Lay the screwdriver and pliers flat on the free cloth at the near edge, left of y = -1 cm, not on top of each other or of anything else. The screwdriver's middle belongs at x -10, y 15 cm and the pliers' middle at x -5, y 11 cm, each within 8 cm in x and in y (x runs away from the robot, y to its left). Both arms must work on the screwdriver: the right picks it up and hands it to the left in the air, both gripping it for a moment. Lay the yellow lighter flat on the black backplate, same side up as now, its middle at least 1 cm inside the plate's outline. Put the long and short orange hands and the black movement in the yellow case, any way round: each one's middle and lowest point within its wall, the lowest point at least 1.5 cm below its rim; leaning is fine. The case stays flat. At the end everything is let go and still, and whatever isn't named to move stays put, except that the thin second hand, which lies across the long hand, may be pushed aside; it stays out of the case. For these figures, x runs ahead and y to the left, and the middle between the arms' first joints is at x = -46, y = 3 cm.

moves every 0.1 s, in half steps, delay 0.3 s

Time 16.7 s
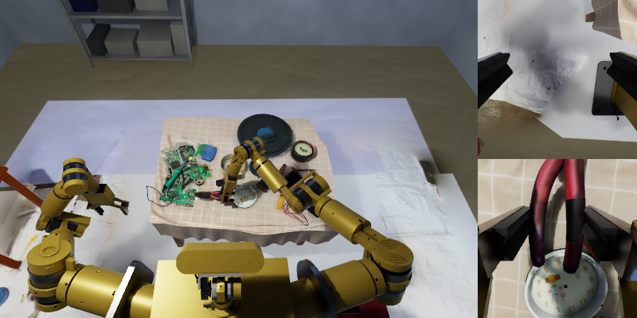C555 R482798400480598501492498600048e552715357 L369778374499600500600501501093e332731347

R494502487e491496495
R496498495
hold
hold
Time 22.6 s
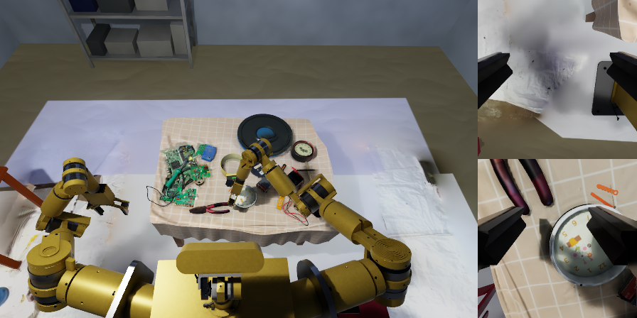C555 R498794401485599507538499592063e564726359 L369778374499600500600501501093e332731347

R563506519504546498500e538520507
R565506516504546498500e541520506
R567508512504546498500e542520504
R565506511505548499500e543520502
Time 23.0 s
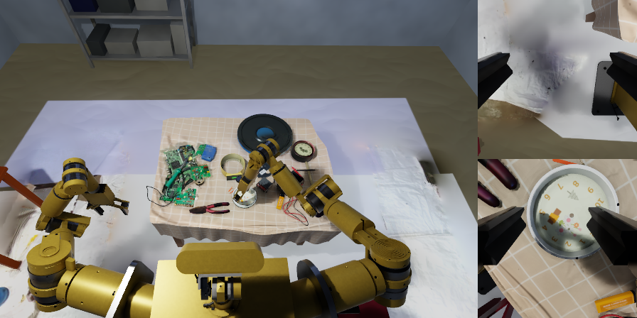C555 R510795405490599513568497573063e571730361 L369778374499600500600501501093e332731347

R568506508507548500500e545520503
R567506505506546501500e546520502
R568506504506544501500e544518501
R566506500507544500500e542514500
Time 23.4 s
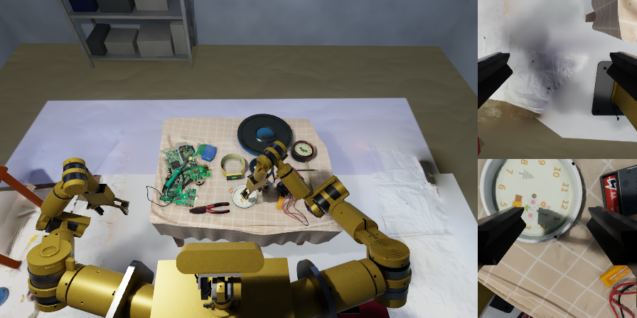C555 R523796407497598519590494544063e579734362 L369778374499600500600501501093e332731347

R564506499507542500500e540512499
R560504497506538501500e540512499
R560506494508536502500e539512498
R555506494509536501500e537512497
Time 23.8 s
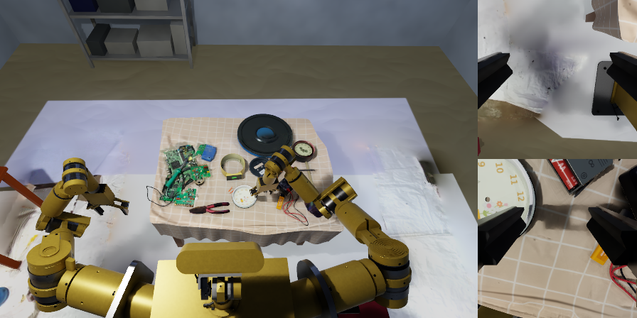C555 R536797407503597524599494511063e588737362 L369778374499600500600501501093e332731347

R552504491507532500500e532508498
R546502493506528501500e530506497
R542502493506526501500e530508497
R537502492506522501500e525506497
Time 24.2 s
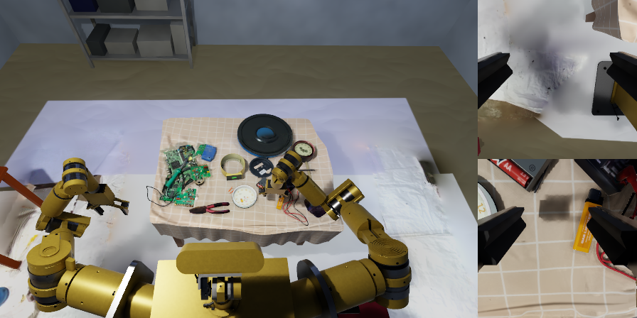C555 R547797405509596528599496484063e595739361 L369778374499600500600501501093e332731347

R529502494506518501500e523506497
R526502495504514500500e518504497
R519502495502510501500e513502498
R511502497502506501500e508502498
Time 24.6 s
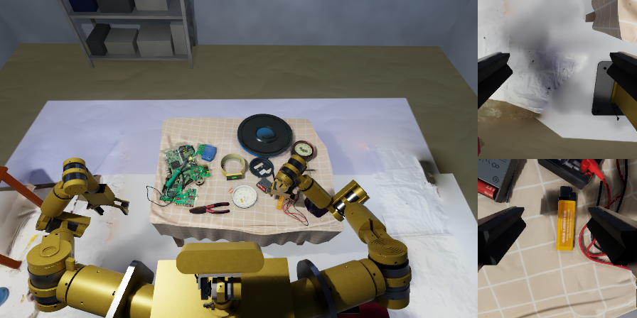C555 R554798404512594531594499466063e600740361 L369778374499600500600501501093e332731347

R504500500e503500499
hold
hold
hold
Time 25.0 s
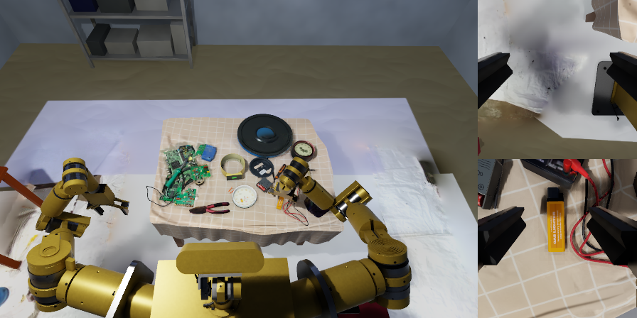C555 R557798403513594531592500462063e602741360 L369778374499600500600501501093e332731347

hold
R502512504500498500474
R504522509498498499474
R507526511498498499483
R505522510
R506524506
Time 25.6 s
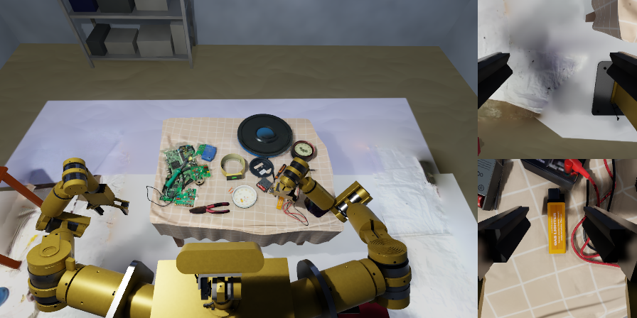C555 R557800404513594531593500462037e603741360 L369778374499600500600501501093e332731347

R502528504
R502530501
R503520499
R503510499
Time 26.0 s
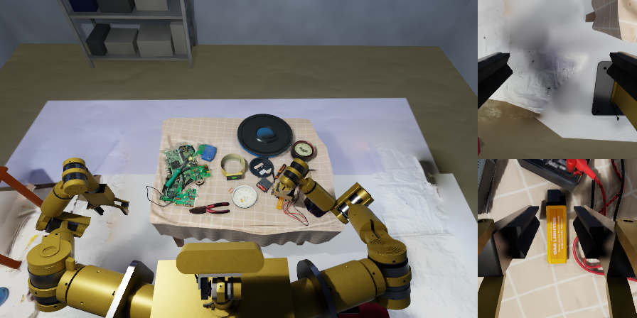C555 R557805406513594531593500463036e604743359 L369778374499600500600501501093e332731347

hold
R500502500500498500464
R500500500500498500464
R500500500500500500477
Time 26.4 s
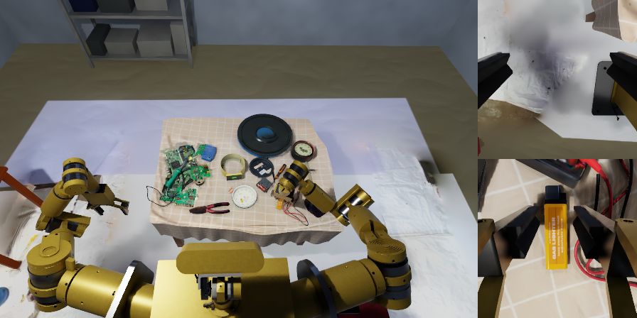C555 R558808406513594531593500463036e605744357 L369778374499600500600501501093e332731347

R500502500500500500478
R500500500500500500478
R500500500500500500478
R500470500
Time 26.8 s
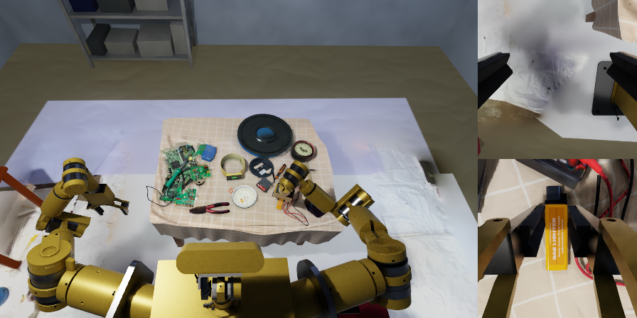C555 R558808406513594531593500463023e605743358 L369778374499600500600501501093e332731347

R500440500
R484436530502484501490
R474446555502470501490
R486468536502484501490
R499488513
hold
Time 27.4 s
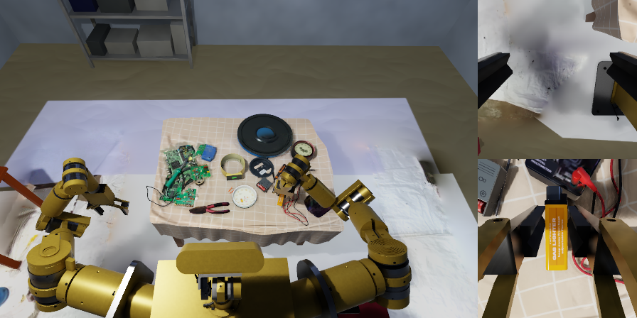C555 R556797411510594532597499475023e604739361 L369778374499600500600501501093e332731347

hold
R497498505e499498502
R491496518499496502490e493496503
R481494535499492502490e487492506
R475492553501490503490e480490509
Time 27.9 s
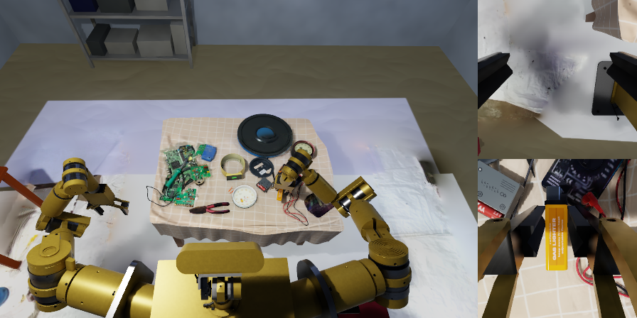C555 R556795413509594533597499475023e604736364 L369778374499600500600501501093e332731347

R470488566501486503490e475486511
R468488572500484504490e470482510
R467488578500480504490e468480511
R469490582501478503490e465478512
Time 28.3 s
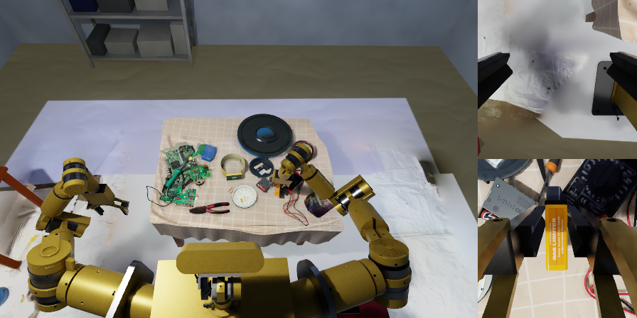C555 R551794423505594533599500484023e600734365 L369778374499600500600501501093e332731347

R470492577502478501490e462474512
R471496571502476501490e461472511
R472500565500474500490e462472510
R474506555500476500490e463470511
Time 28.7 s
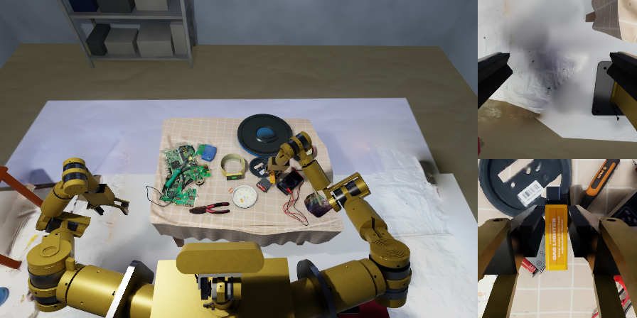C555 R545793440498594534600502501023e594730367 L369778374499600500600501501093e332731347

R473508545500476500490e467472508
R478512533498476499490e468474506
R477512523498480499490e472476504
R479510515500482500490e479482504
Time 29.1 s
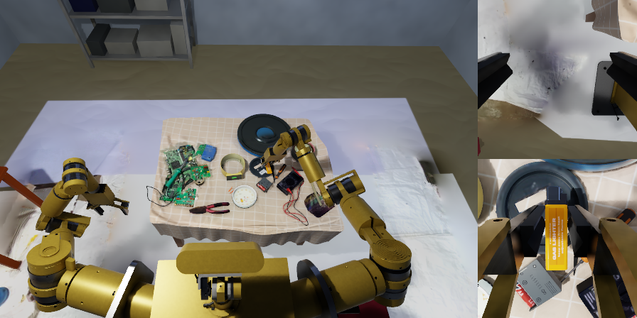C555 R540794452492594533598501521023e587724369 L369778374499600500600501501093e332731347

R484508511500486500490e485486502
R491506507500494500490e490490501
R495500501e495494501
hold
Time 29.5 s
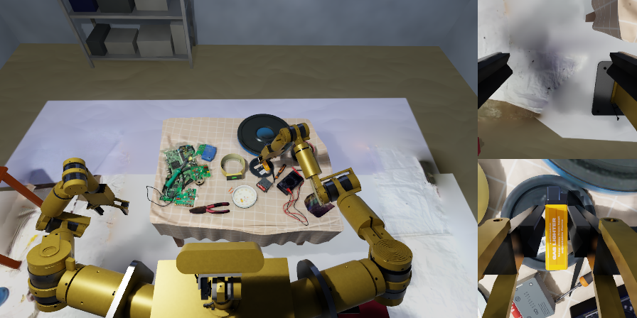C555 R537797457488594532594500534023e583721370 L369778374499600500600501501093e332731347

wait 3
R496512500
R491522499
R489528498
R489528498498498499490
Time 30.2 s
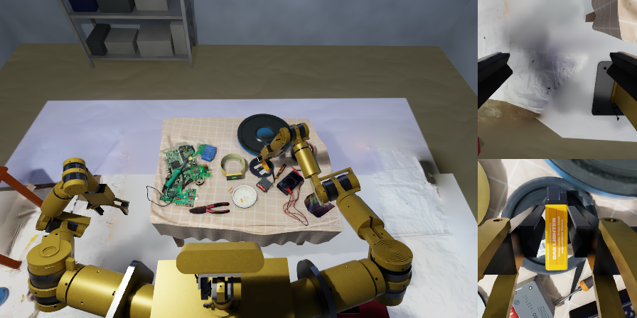C555 R536797457488594532594500535023e581720370 L369778374499600500600501501093e332731347

R488528497
R492514498500500500519
R497504498500500500519
R500500500500500500518
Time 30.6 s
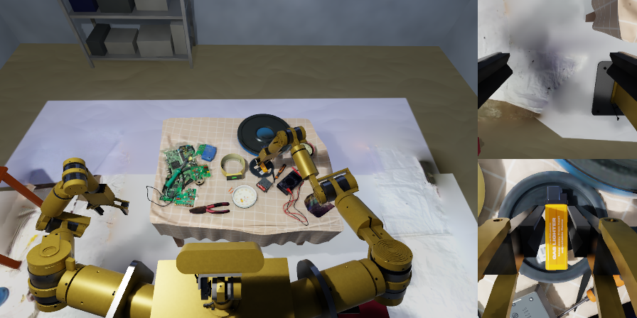C555 R534803457488594531594500535023e580721369 L369778374499600500600501501093e332731347

hold
hold
hold
hold
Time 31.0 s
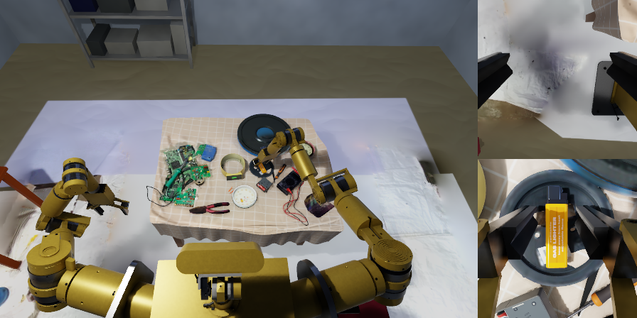C555 R533804457488594531593500536040e579720369 L369778374499600500600501501093e332731347

R500466500
R500430500
R499442497504502500540
R499470486504506500540
R502492478503504499534
R500490481504504500514
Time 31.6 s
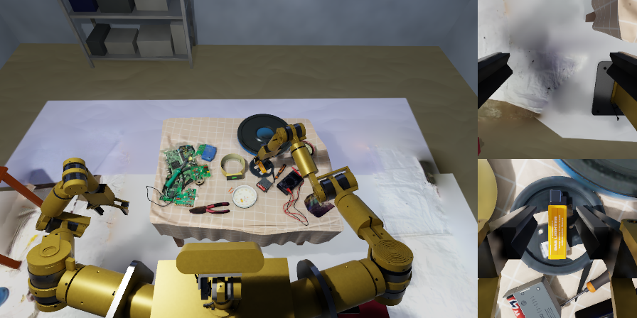C555 R533793456488594533594499535052e580720370 L369778374499600500600501501093e332731347

R502492480
R503494483502504501500
R503494488
R500496488502502501500
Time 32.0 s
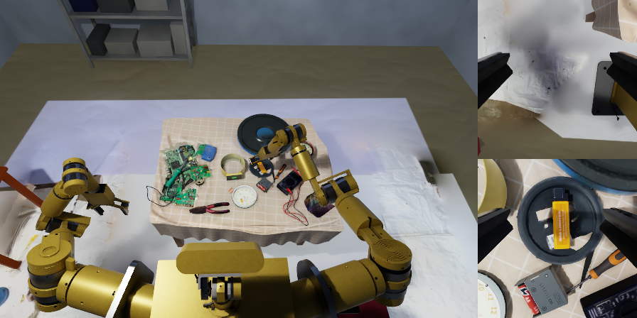C555 R533792452489593535595499532085e582724368 L369778374499600500600501501093e332731347

R500494488503504499500
R500496488
R499494490
R501496491502502501500
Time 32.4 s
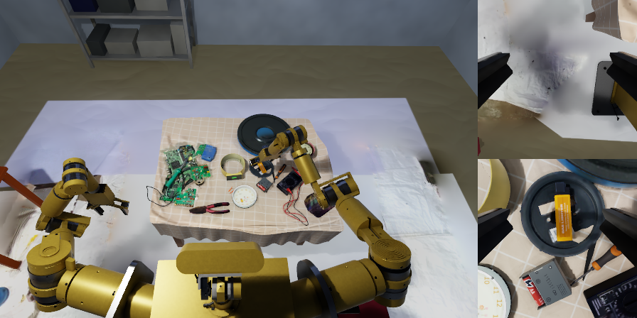C555 R533790449490593536596499529085e583727367 L369778374499600500600501501093e332731347

R500496493
R501498491
R501496494502502501500
R500496496
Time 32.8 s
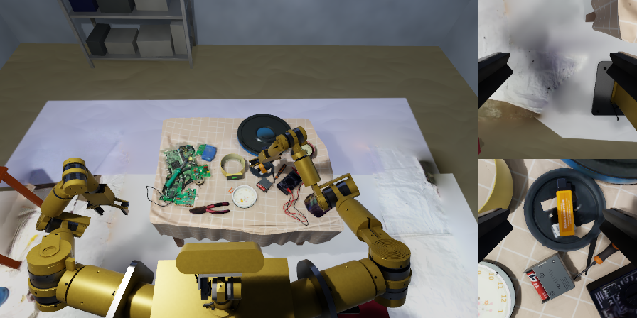C555 R533789447490592537596499528085e584729366 L369778374499600500600501501093e332731347

R501498494
R500498496500502500500
R500498496
R500498496
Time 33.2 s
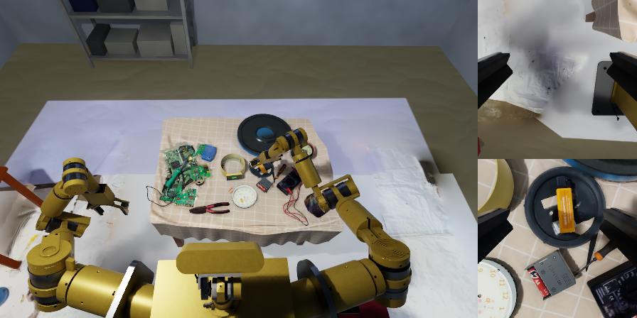C555 R533788446490592538596499527085e584730366 L369778374499600500600501501093e332731347

R500498496
R500498496502502501500
R500498496
R500500496
